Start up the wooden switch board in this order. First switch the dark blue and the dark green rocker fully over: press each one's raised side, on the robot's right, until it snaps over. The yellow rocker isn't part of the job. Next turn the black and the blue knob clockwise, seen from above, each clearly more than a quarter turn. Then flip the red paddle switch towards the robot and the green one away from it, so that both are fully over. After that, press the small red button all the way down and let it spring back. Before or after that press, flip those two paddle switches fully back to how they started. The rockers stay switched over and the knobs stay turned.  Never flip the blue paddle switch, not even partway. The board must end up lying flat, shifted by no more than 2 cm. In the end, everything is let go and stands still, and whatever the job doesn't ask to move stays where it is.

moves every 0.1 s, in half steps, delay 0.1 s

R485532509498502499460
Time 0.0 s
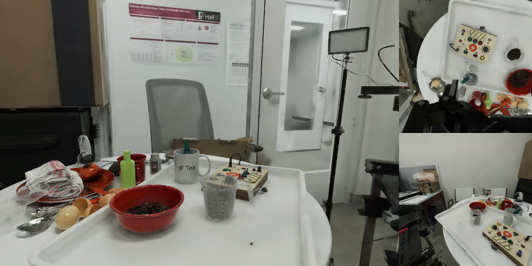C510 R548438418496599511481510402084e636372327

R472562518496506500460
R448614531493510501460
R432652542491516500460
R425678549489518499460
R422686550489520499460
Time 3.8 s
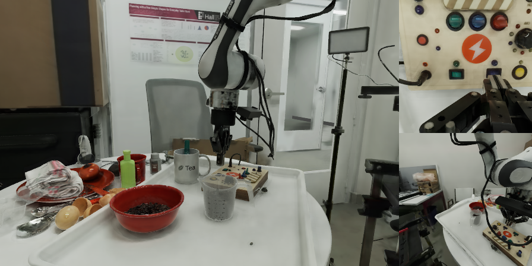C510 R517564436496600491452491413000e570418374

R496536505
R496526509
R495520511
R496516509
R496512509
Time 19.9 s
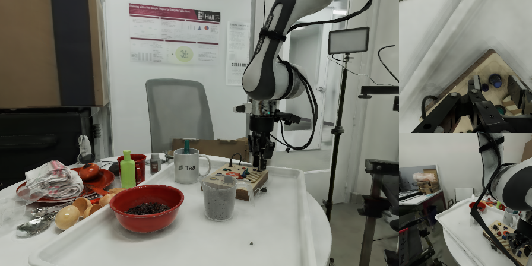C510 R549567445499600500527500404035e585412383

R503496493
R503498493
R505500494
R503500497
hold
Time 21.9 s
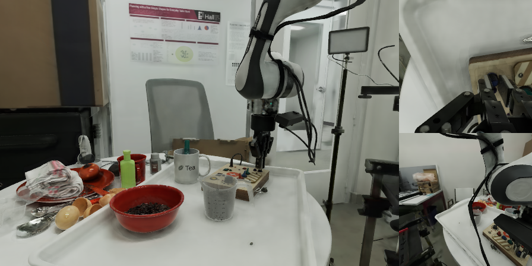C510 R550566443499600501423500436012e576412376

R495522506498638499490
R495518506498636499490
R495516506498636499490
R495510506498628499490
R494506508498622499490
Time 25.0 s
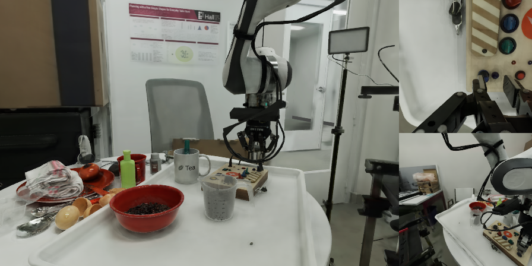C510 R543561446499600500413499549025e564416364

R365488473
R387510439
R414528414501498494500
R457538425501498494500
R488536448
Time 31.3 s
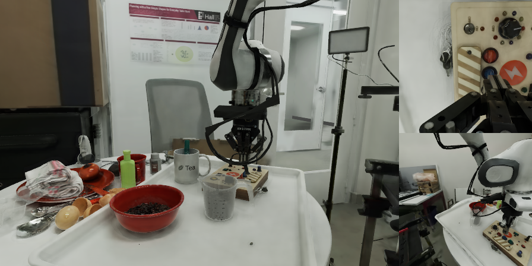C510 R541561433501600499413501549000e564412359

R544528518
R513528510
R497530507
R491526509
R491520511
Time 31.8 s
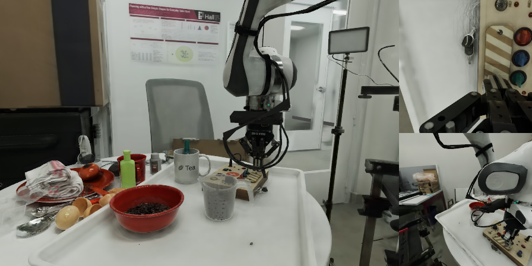C510 R546565433501600498413501549000e565412363

R488514517
R486510522
R479508528
R472508531
R470508532
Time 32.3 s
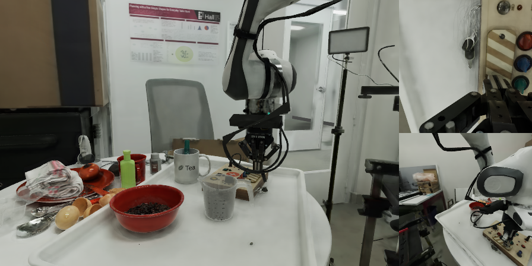C510 R544566434500600499412501548000e565414363

R467506533
R468502532
R469498530
R476498524
R482500520
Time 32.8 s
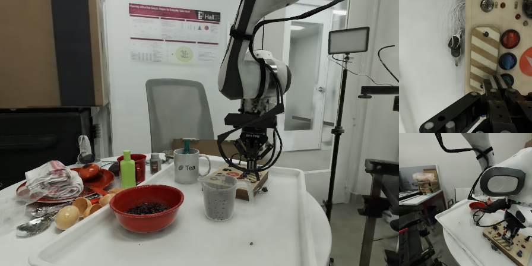C510 R541566436499600500412499547000e564415363

R490502517
R492504516
R492504516
R492504516
R492502516
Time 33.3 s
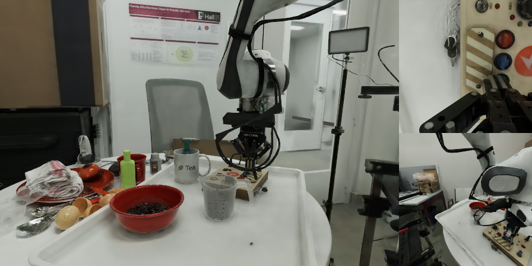C510 R540566437499600499412499548000e564415363

R495502511
R497502505
hold
hold
hold
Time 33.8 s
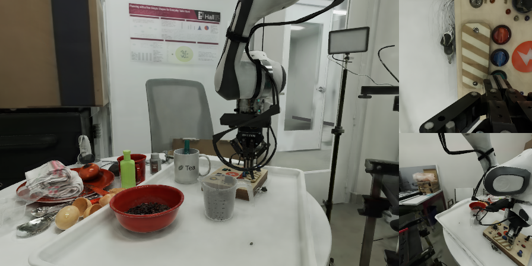C510 R539566438501600500412501548000e563416363

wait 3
R503478497499498502500
R509460495
R506446487
R501438474
R500448443
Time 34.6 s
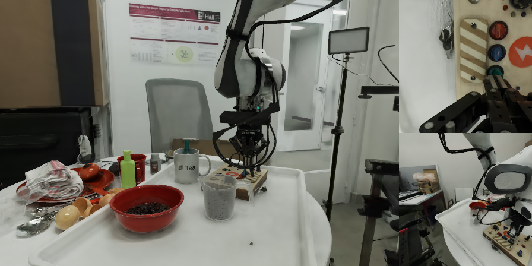C510 R538562439501600501412500547000e563414361

R501462417
R503486402
R506502401
R506518424
R507530446
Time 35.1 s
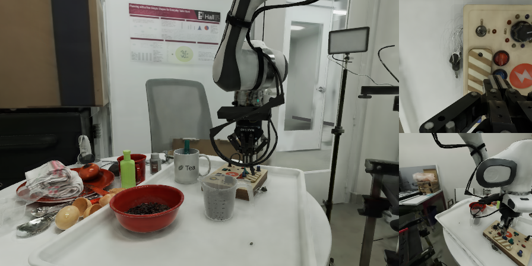C510 R537562427502600499411502546000e563411356

R508530468
R511528485
R511522494
R509518500
R504512502
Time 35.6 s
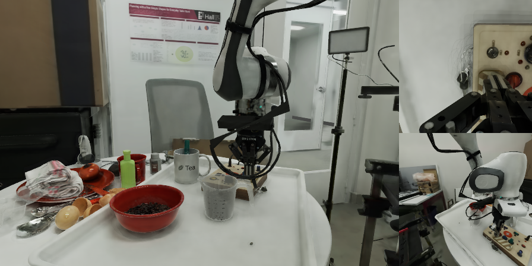C510 R538567423502600499412503547000e562412356

R497508503
R488506508
R482506511502498505500
R478504514
R476504513
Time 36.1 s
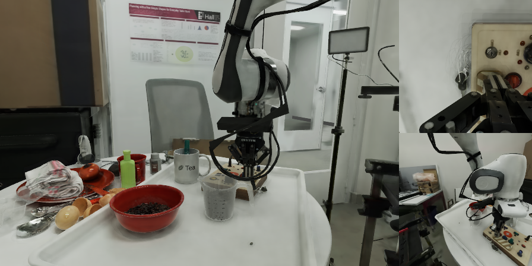C510 R536567424502600500412502547000e561413356

R477500512
R480496511
R486496507
R492498503
hold
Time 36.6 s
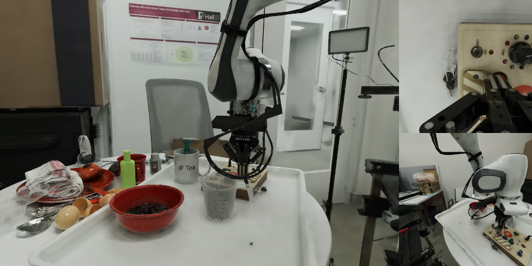C510 R532566426500600500411500547000e561414356

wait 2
R505480498500502500500
R511460496500504500500
R512448503
R512438508
R504448530
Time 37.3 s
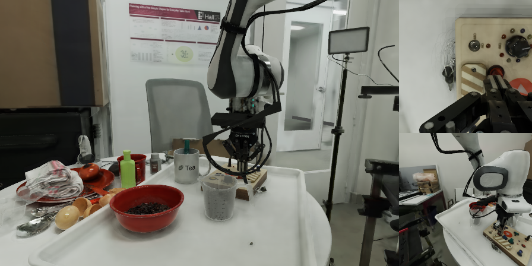C510 R532563428501600501412500548000e561413356

R496462553
R489486572
R484508583
R490530570
R496548551
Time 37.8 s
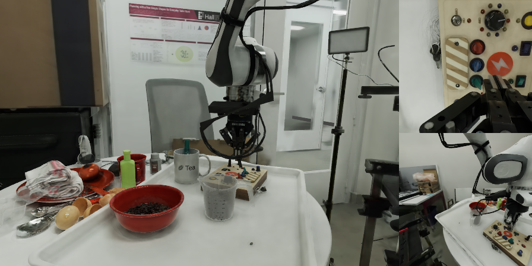C510 R531559441500600501413500549000e562415359

R499552526
R496550509
R496536500
R496522498
R503512497
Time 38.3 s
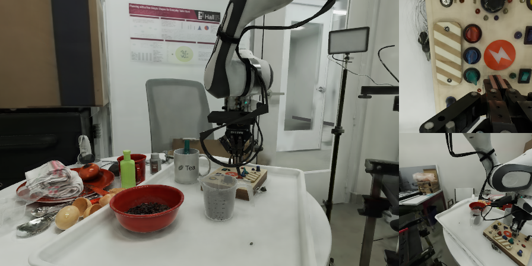C510 R532565442502600500412502548000e561420363

R510506493
R515504491
R519502487
R523502484
R524500482
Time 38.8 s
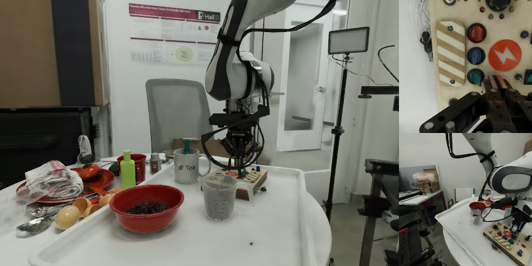C510 R534567442503600500413503549000e561421363

R516498483501498507500
R512494483499498506500
R509492484498498508500
R507490485498498508500
R507490485498498508500
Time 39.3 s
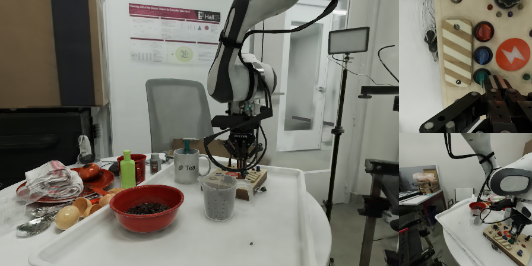C510 R535568442503600500413503549000e561421363

R507490485498498508500
R506490487499498506500
R505492489
R503494493
R502498496
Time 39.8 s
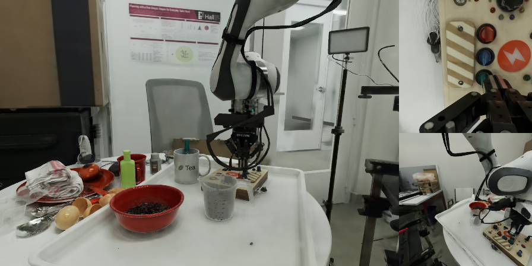C510 R536566440500600500413500549000e562418364

hold
R499504502
R499504502
R499504502
R499504502
R499504502
R499504502
R499504502
R499504502
R496488505
R493472506
R496470527
R500470548
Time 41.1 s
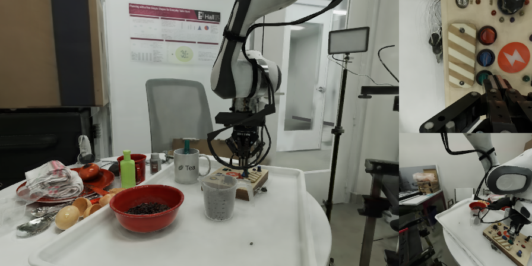C510 R536565440500600500412500548000e563418364

R508480563
R515492568
R516506556
R512516541
R504520524
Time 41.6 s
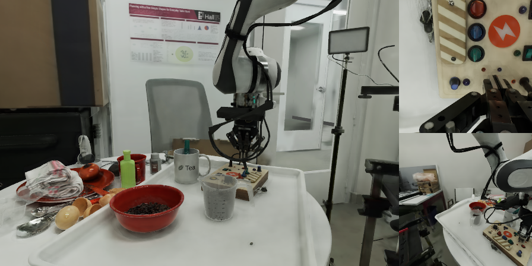C510 R538563449498600501414498550000e564418367

R496520514
R492518507
R491514509
R493512510
R494510513
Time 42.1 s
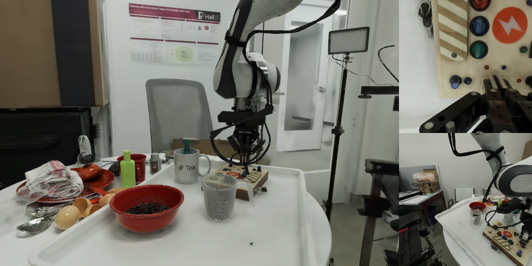C510 R538566449500600501413499549000e564421368

R494512513
R494512513
R494512513
R494512513
R492512512
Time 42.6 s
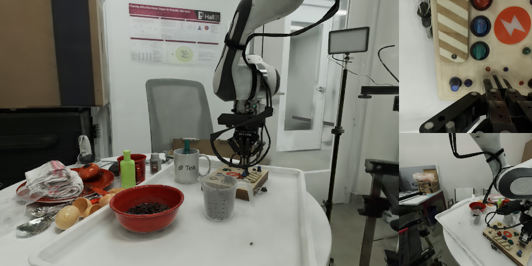C510 R539568449500600500413500549000e563422369

R492514512
R492514512
R493512510
R493512510
R493510510
R495510511
R497510507
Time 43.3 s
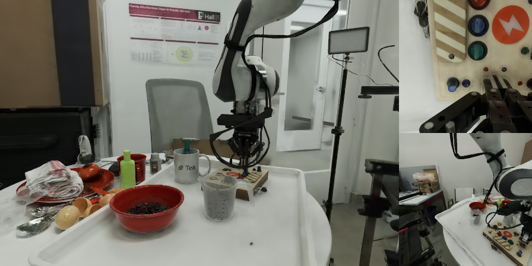C510 R538568450499600501413499549000e563423369

R500510504
R502510501
R502510501
R503510499
R503510499
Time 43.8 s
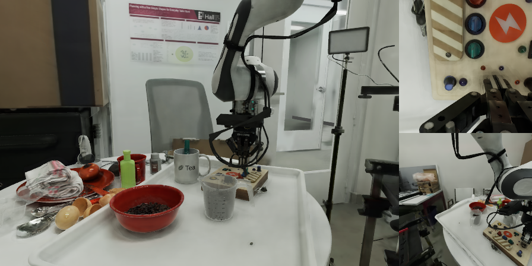C510 R537568451499600500413499549000e564423370

R503510499
R503510499
R503510499
R503510499
R503510499
R503468499501502498540
R503428499501502498540
R502378490501502498540
R503334475498504499540
R497316448497506501540
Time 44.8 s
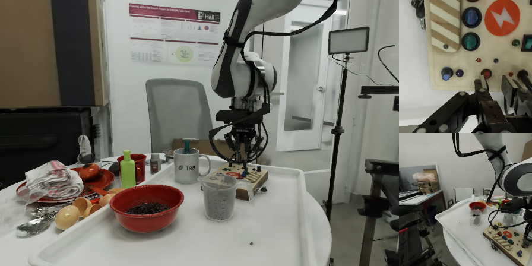C510 R536561454501600502411500546030e565419367

R498316422496506500540
R503352411495508502540
R510388412495508502536
R517430429496508500527
R523458445496508500518
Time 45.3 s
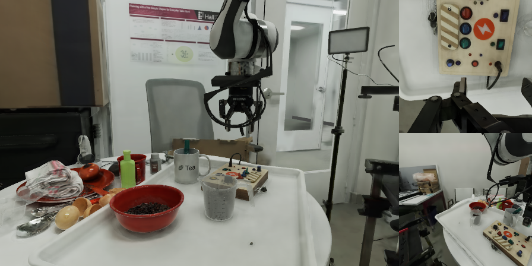C510 R533537447500600502411499546075e569404358

R525474459496508498509
R521480468496508498500
R519478473498508499500
R514476474497508501500
R512476475497506501500
